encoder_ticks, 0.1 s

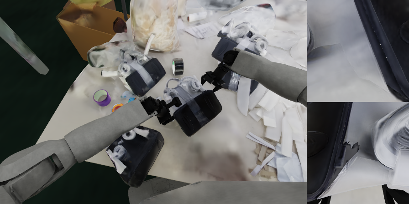R joints -37 -55 59 70 -5 20 77, 529 -363 115, -23 48 -85, 93 38 -3, 66. L joints 45 27 -86 -90 31 42 22, 452 -121 88, 3 -51 -86, -99 -11 3, 68. Torso joints -205. Base. Head -15 63. Camera 175 42 840, 44 -12 -89, -27 -96 0
1624,1424,2714,2841,1992,2275,2924,66,2562,2356,1073,1027,2399,2522,2302,68,-205,0,0,2048,1876,2760

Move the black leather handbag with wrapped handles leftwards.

1593,1489,2701,2781,2017,2291,2958,68,2576,2372,1076,1044,2414,2505,2305,68,-205,0,0,2048,1876,2760
